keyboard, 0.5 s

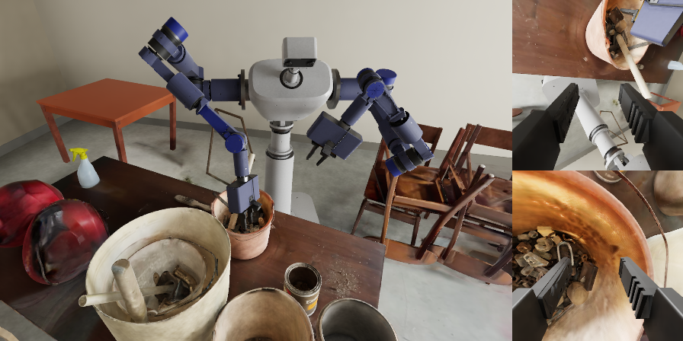R -31 680 683, 8 93 -35, -41 -28 -87, 40. L 196 497 795, -47 88 10, -86 -48 19, 34. Base. Camera 862, 0 56 83, 100 0 0

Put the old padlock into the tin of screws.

R> d12 f54 w38 i3 q3 l3
